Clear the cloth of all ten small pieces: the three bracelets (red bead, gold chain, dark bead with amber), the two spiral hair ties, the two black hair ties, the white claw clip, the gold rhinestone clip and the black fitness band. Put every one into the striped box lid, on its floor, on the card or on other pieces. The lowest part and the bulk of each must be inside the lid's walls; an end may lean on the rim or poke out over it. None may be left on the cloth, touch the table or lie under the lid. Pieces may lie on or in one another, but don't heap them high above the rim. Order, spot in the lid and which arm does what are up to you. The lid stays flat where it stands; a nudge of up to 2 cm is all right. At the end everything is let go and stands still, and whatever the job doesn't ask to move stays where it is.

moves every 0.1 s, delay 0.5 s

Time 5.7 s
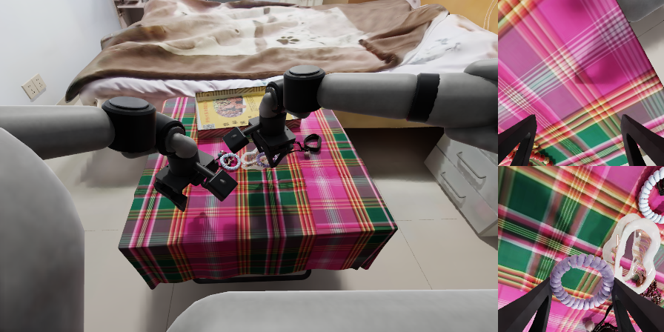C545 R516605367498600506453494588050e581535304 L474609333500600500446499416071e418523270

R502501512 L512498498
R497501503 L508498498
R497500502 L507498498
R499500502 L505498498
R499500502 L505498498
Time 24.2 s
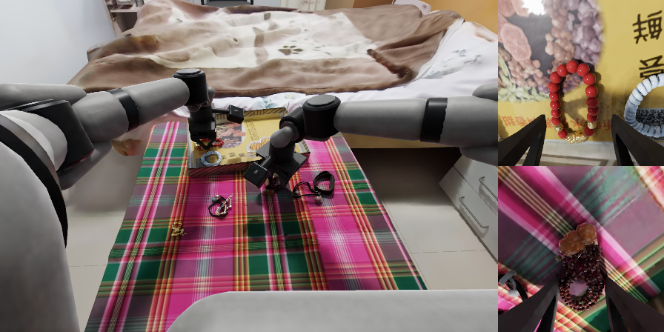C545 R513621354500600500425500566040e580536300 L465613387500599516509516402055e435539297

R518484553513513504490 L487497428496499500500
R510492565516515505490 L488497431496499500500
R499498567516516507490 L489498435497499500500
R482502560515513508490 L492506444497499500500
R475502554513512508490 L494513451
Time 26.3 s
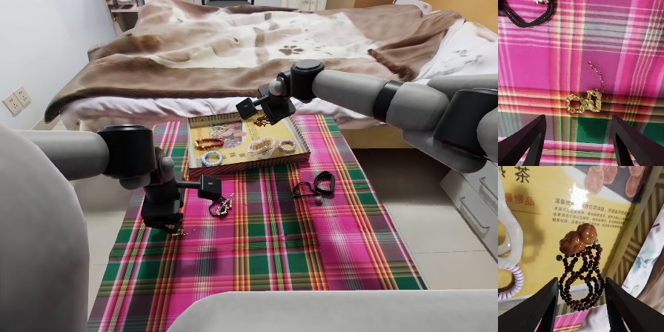C545 R510604403490590542458458580040e564542308 L455615321500600500511500401055e410521263

R501522499 L501517496
R497526498 L500518498
R496523498 L499514499
R497519498 L495510502
R497511499499500500514 L492506504500498501460
R497505500500500500513 L492505503500498501460
R496501500500499500512 L493503503500498501460e503496503
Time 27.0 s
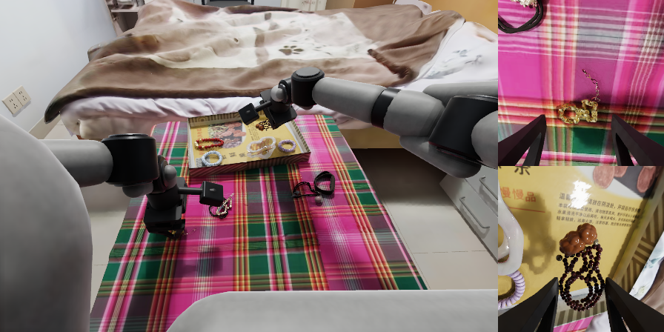C545 R511611404490590543459457580040e563544308 L456619320501600501510501400055e410522264

R497500499 L493503503500498501467e503495503
R497496498499499499510 L492498502499498501467
R498491498499500499510 L493492503499499501467
R499484496499500500505 L496482509
R498478494 L498472516
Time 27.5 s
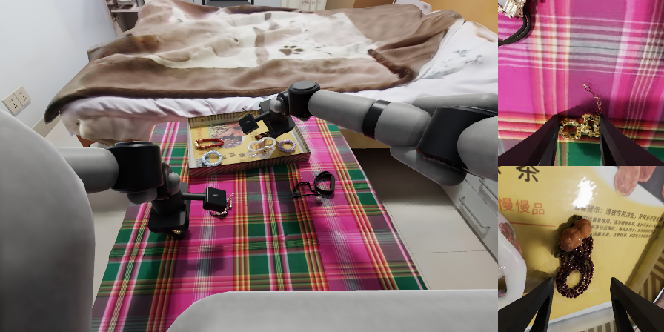C545 R511616404490590543459457581051e561547308 L457621320501600501510501401034e410524265

R505481482495502499500 L502467533
R511487469492504499500 L505467545
R515495453488505499500 L508476559
R521500443486507499500 L511484565
R525501435485509498500 L513493570
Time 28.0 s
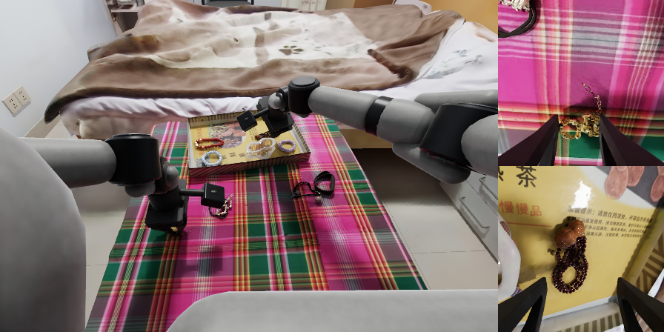C545 R510611403489590543459457580060e565545307 L456616322501600499510499401034e412521267

R526500430484509498500 L516498571
R524503432484509498500 L516499568
R523506436485509497500 L516502562
R519513446487507497500 L514502550
R514516454489506498500 L512501540
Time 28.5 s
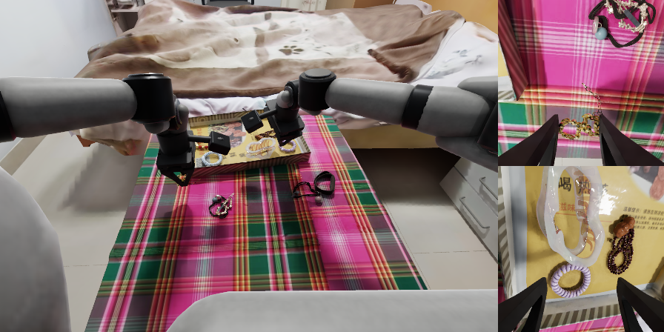C545 R517608379494597525469474591060e577538302 L459605350500600500512500401034e419523280

R509512472493504499500 L509501523
R504508483496501500500 L505501512
R501504492 L502501504
R499502494 L499500502
R499501496 L499499501
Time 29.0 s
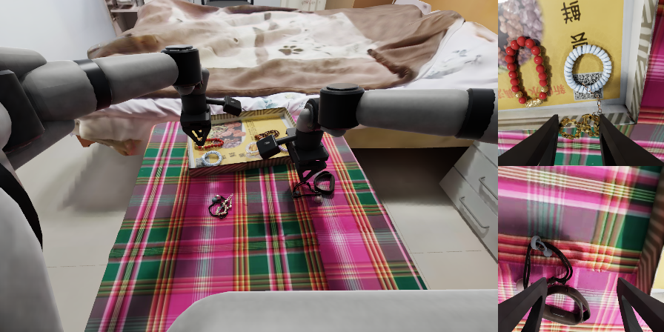C545 R527611351500600504482496598060e588533295 L464604380500600501511501401034e434530296

R499501496 L499499501
R499501496 L499498501
R499501496
R499501497
hold
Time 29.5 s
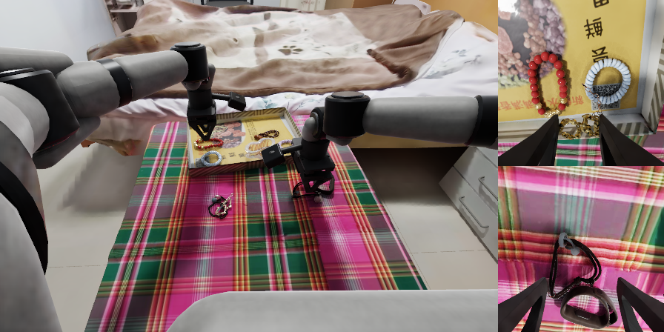C545 R529613348500600501483499599060e590533294 L465605383500600500511500401034e438532300

hold
hold
hold
R501500500499503499505 L500506500
R501500500499506499505 L500512500
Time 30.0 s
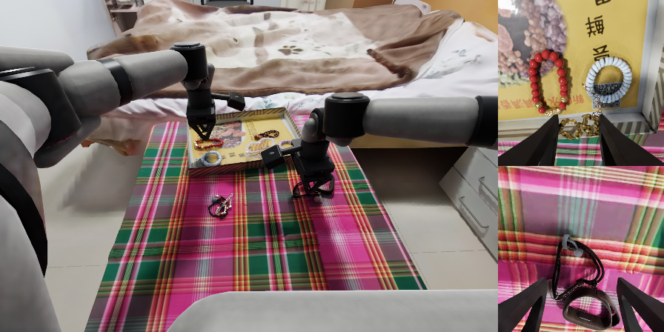C545 R528613347500600500483499599060e590534294 L465605383500600500511500401034e439532300

R501507500500506500500 L500519500
R500513500500506501500 L500526500
R500518500500504501500 L499524500
R499518502 L500520500
R500513504 L500511501501500500514
R500508503 L500507501501500500513
R500503504501500500460 L500502502501500500512
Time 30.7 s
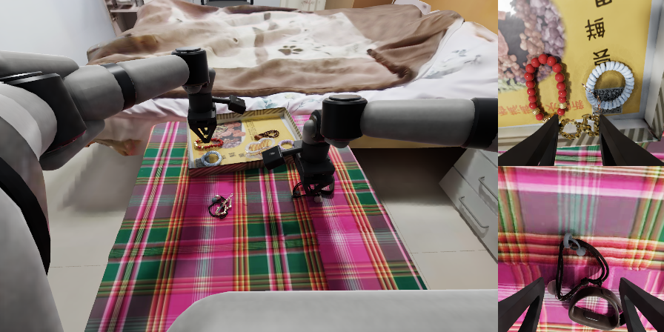C545 R529616346500600500491500600064e590535294 L465610383501600499511499401034e440534300

R499502503501500500460 L499501502
R500501504501500499460 L500496499501503501500
R500501504501500499460 L500491496501506501500
R500495503501500500460 L503484489501515500492
R501490502500500500460 L508477484501522499492
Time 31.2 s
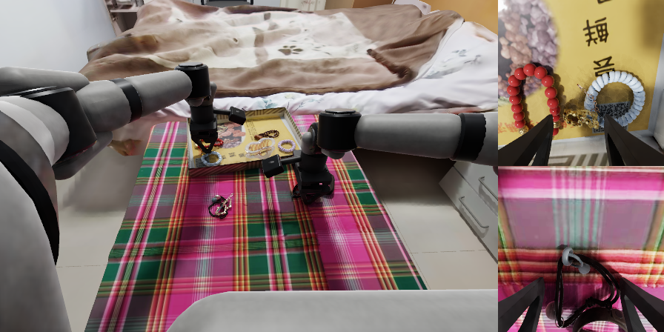C545 R529621346500600499493501600050e589539295 L466615382501600499511499401045e440537301

R499480510502499500490 L510481476501529500500
R497470518503499500490 L508489472501533500500
R492465536507498501490 L509496466500538500500
R490466550510496502490 L508498464500542500500
R489477562512496502490 L511498462501545500500
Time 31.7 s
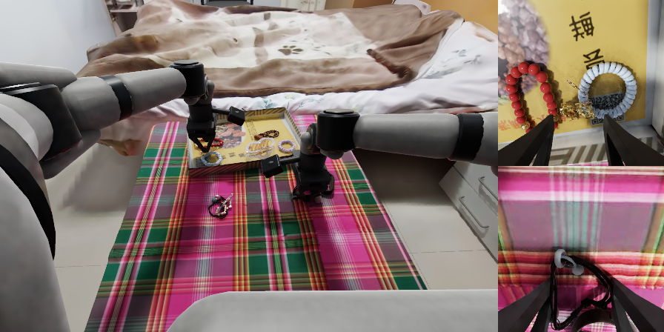C545 R529621346500600499493501600048e589538295 L466611379501600500493500400037e436534298

R487485568513496501490 L512497460501547500500
R485493569513496501490 L513498459501548499500
R482499566513495502490 L514498459501547499500
R484501555511496502490 L513498460500545500500
R487502544508497501490 L514498462500543499500
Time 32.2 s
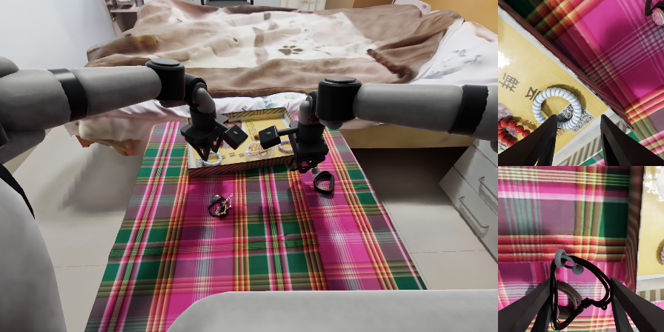C545 R526606366498599513489487599048e584535298 L470608363500600499431499428037e427528290

R490500527505497500490 L513500467500538499500
R493499514503498500490 L512503468500534499500
R495499506 L512511474500528499500
R499499504 L511518477499523498500
R501500502 L509516483499514498500
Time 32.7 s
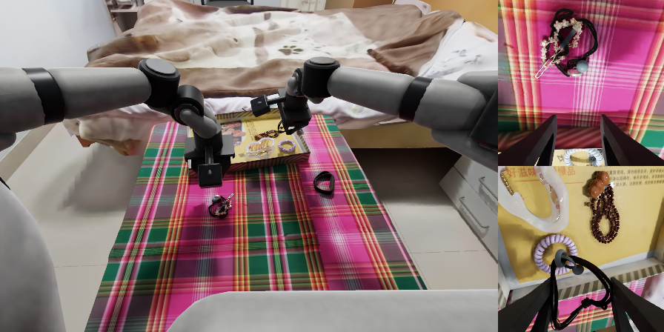C545 R520604397495594532483467593048e572539305 L475608344499600500400499502037e423526286

L511509487499509498500
R501499502 L509502493500505498500
R501499502 L508499496500503498500
L508498495
L507498496
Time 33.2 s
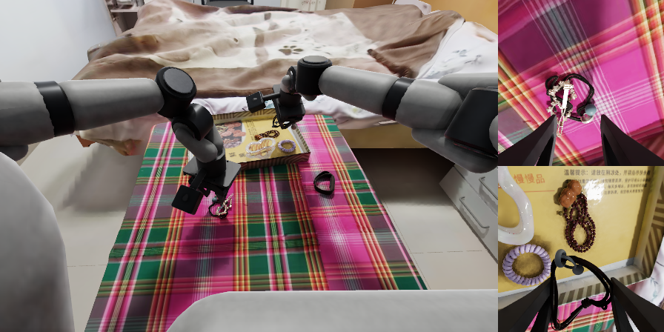C545 R518605400494594534482465592048e567541307 L476614334498600500410498543037e422530286

L507498496
L507498496
L506499497
L503500498
L502500499
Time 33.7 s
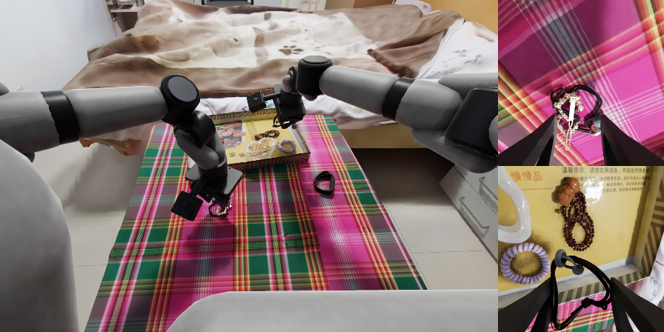C545 R519604400494594535482465592048e567541307 L477615333498600500411498545037e422532286

hold
hold
hold
R500507500 L501504500500502500500
R500515500 L501508500500504500500
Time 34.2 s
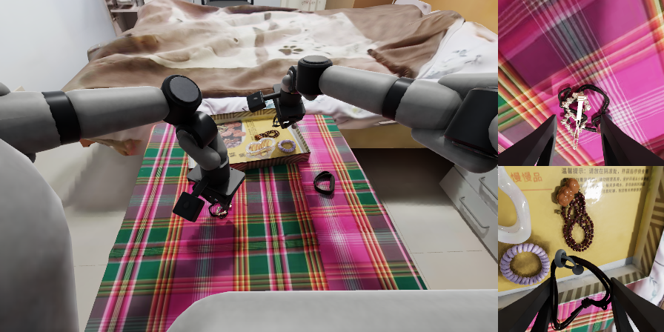C545 R519604400494594535482465592048e567541307 L478615332500600500412500547037e422532287

R500522498 L501512498500504500500
R500524498 L500513498499504500500
R499516498 L500509498
R499509498 L500505500
R499503499500500500514 L498504501500499501463
R500501500500500500513 L498503501500499501463
R499500500500500500512 L497502501500499501479
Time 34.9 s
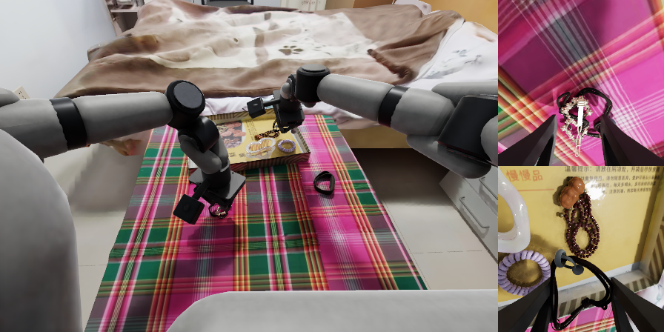C545 R519611401494593535482464592048e566544307 L478619332500600501415499552037e422535287

L496502502500499500494
R501494498500499499500 L495496500
R502490496499498499500 L496491499
R508485482497489496512 L497480507501495501500
R514483468494481492512 L498472517503492501500e505473501
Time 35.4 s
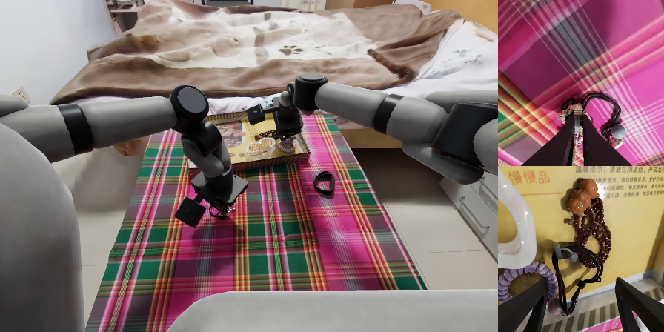C545 R519614400494594535482465592059e566545307 L480619332501600500415501553000e423536288

R525489452491473489507 L498470537506484501500
R533494444489468488500 L497472554508477501500
R537499436487464488500 L500481566509471500500
R538500434487462489500 L504488571510468498500
R534500438488464492500 L504495574510467496500
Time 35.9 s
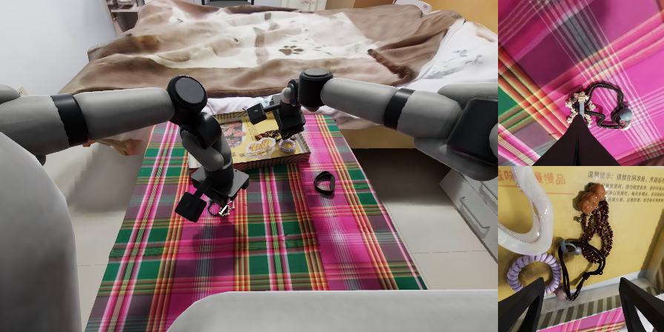C545 R519609393493595531466469589070e572540304 L482612333502600500414502551000e424532288

R530500446489468494500 L504500572509468494500
R522508461492478496500 L502504563507471494500
R516515473495485497500 L501508553505474495500
R508516485497492498500 L499506537503482497500
R501516492498498500500 L497505525502487498500
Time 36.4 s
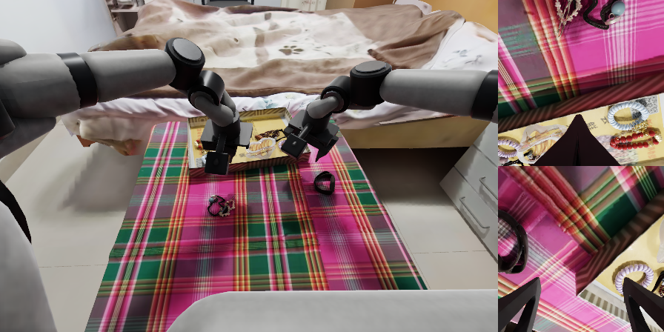C545 R534608363497600508414493550070e589529294 L485602364503598518400502506000e431528294

R500509497 L494505512501493500500
R500505498 L490505505500496501500
R500502499 L489505502499497501500
L489504502499497502500
L489504502499497502500
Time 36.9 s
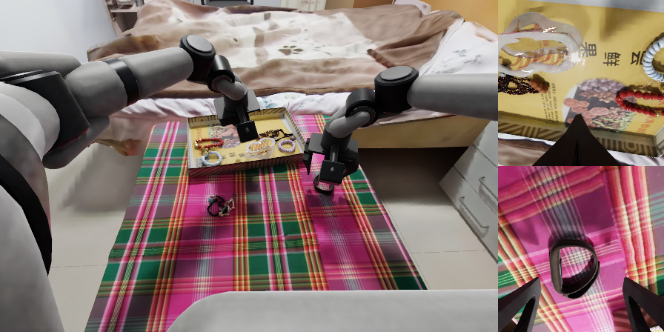C545 R541613351500600500404500528070e594527290 L489602388505595530405514471000e440534301

L489504502499497501500
L491503502
L494502501
L496501500
hold
hold
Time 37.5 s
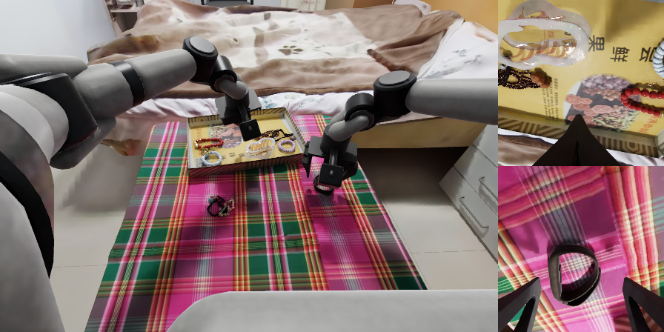C545 R541614351500600500404500528070e594528290 L488602389504595530406514469000e441535302

R502500501500498500495 L499504492498497500540
R504500502500497500495 L498508484497494499540
R506505504500497500500 L499510463494489497540
R505509505501497500500 L503509448492486496540
R502512503 L498504435490481496540
R500514501 L495500430490477496527
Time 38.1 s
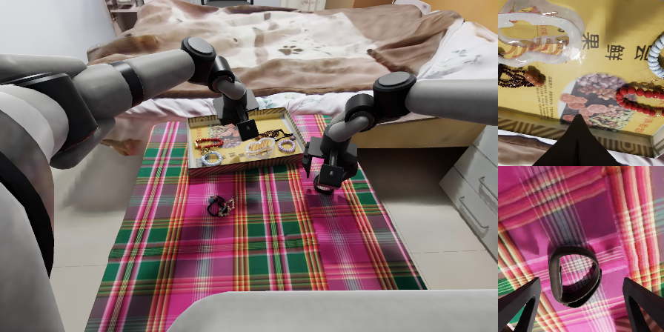C545 R541614351500600499404500528069e594528291 L486603389503596529407513464009e439534300

R500510501 L495501428490477498510
R500505501 L496501431490478498500
R500501502500500500460 L498508441492482499500
R501500502500500500460 L499514450493485499500
R501499501500500500460 L504510468496492499500
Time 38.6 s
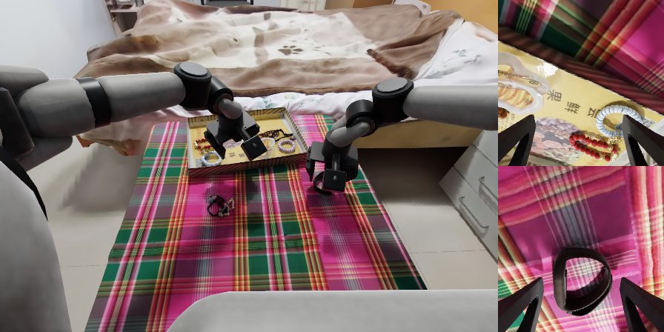C545 R542619352500600500403500524066e593530291 L484609363501599514425511435082e428532291

R501498501500500500460 L507504482498497498500
R501494501500500500460 L507500493
R501488502 L507499495
R494478513501504500490 L508498496
R490469525502508500490 L508497496
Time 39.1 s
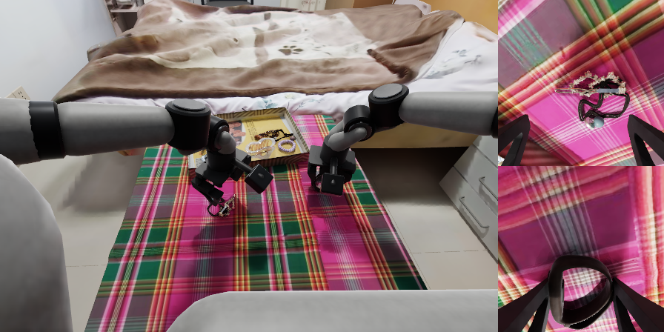C545 R542621352500600499403501524051e593532292 L480614337499600500450499413083e420528282

R481466542504514500490 L508497496
R474469549504517500490 L508497496
R469480552504518501490 L506498498
R467488552503517502490 L503499499
R472496544502515502490 L502499499
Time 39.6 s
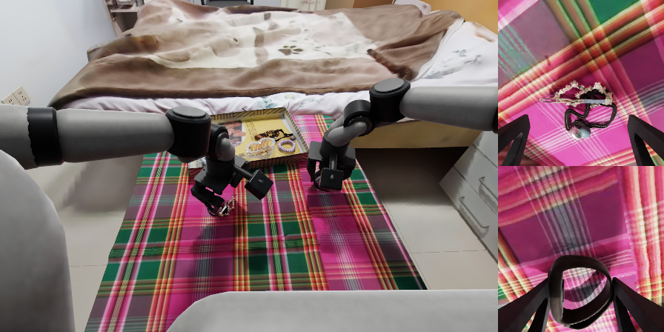C545 R540613358500600501405500532051e588531295 L481615336499600499451499413083e419528281

R476501535502512501490
R485502518500507500490
R491500507
R498499502
R503500501
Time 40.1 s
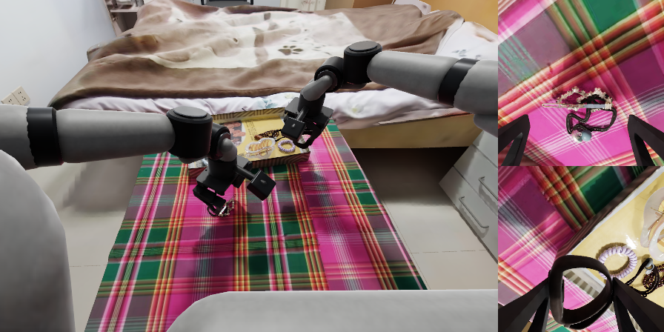C545 R527604383498600508418494558051e576533303 L482614335500600500450500413083e419528281

R503500500
R503499500
R502499500
hold
hold
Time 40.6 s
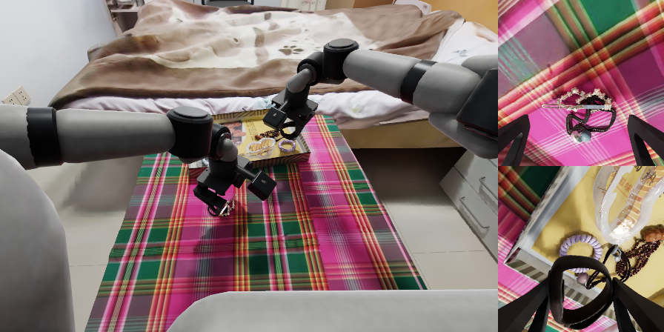C545 R523605388498600508422493562051e568535307 L482614335500600500450500413083e419528281

hold
hold
hold
R500505500 L500505501
R500511500 L501510501
